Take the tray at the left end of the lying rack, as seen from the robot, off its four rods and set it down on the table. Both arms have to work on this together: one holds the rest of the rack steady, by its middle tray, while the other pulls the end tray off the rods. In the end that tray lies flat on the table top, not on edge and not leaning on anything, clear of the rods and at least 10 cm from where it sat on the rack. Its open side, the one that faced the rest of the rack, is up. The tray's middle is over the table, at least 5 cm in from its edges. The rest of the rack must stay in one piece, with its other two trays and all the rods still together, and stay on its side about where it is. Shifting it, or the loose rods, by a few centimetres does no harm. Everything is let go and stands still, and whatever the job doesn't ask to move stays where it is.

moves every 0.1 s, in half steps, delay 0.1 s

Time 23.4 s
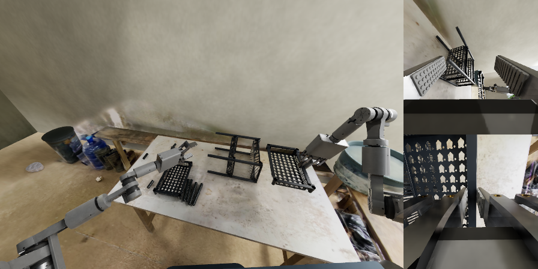C536 R629641366493597521596512476014e642612299 L490621384572518567533406491078e377623280 E500536

R531626473
R515632483
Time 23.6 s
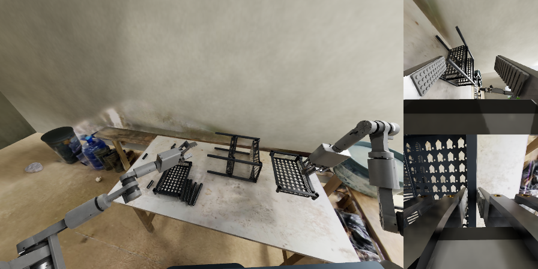C536 R633654363493598520596512476014e643617290 L490621384572518567533406491078e377623280 E500536

R502612490
R498590490
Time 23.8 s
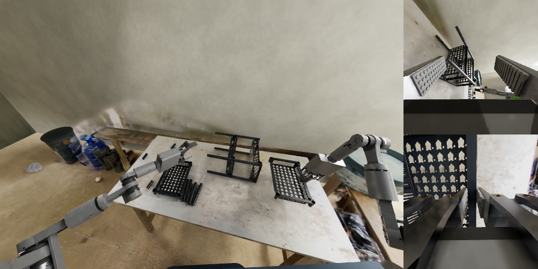C536 R633670362493598519596512476014e640621283 L490621384572518567533406491078e377623280 E500536

R498568494
R498554496
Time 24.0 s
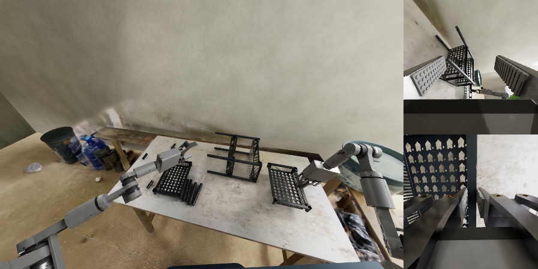C536 R633674363493598520596512476014e639623281 L490621384572518567533406491078e377623280 E500536

R500538498
R500526498
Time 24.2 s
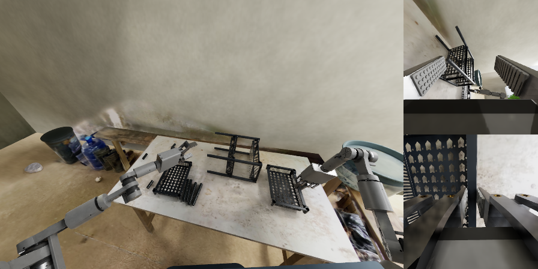C536 R633679362493598519596512476014e638624280 L490621384572518567533406491078e377623280 E500536

R498516498
R498510498
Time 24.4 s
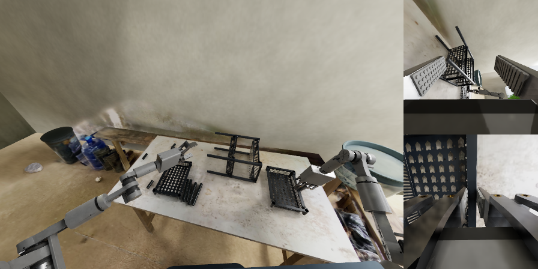C536 R633680362492598519596512476014e637624279 L490621384572518567533406491078e377623280 E500536

R500506500
hold
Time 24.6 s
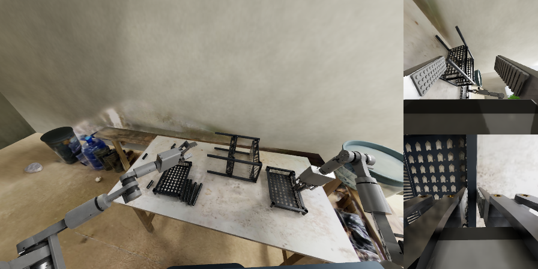C536 R633681363492598520596512476014e637624279 L490621384572518567533406491078e377623280 E500536

hold
hold
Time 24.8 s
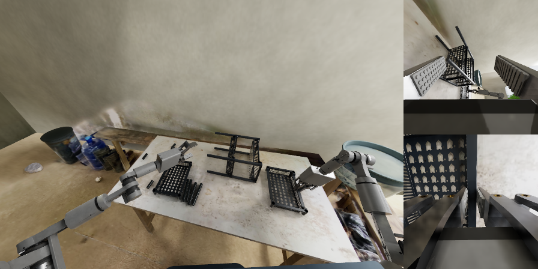C536 R633681363492598520596512476014e637624279 L490621384572518567533406491078e377623280 E500536

hold
R500500500500500500536
R502502500500500500536
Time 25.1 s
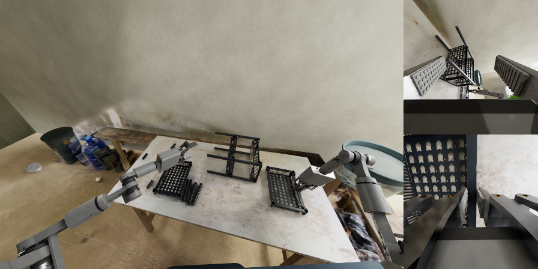C536 R633681363492598520596512476016e637624279 L490621384572518567533406491078e377623280 E500536

R502478496500500500532
R502454490498500500513
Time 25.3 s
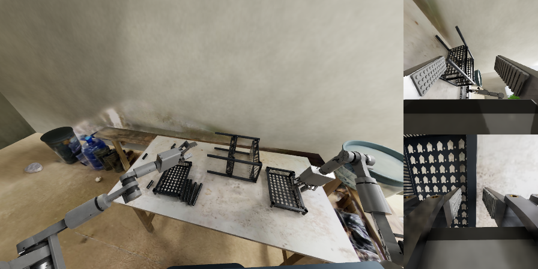C536 R633679361492598519596512476049e638624279 L490621384572518567533406491078e377623280 E500536

R506432490
R509416488
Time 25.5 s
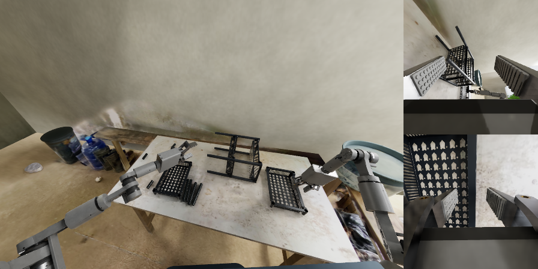C536 R633671359492598518596512476049e640622281 L490621384572518567533406491078e377623280 E500536

R508426490
R506444492
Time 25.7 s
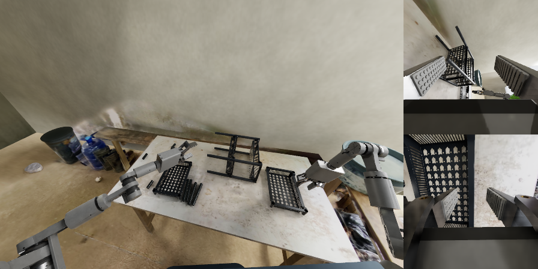C536 R634665359493598518596512476049e642621282 L490621384572518567533406491078e377623280 E500536

R504462494
R502476498
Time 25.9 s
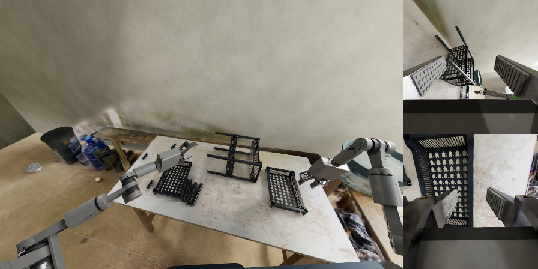C536 R634661358493598518596512476049e643620283 L490621384572518567533406491078e377623280 E500536

R502488500
R500496500
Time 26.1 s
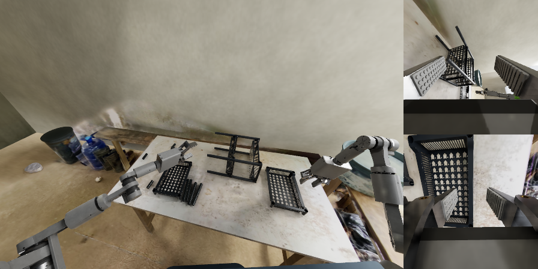C536 R635660358493598518596512476049e644619284 L490621384572518567533406491078e377623280 E500536

hold
hold
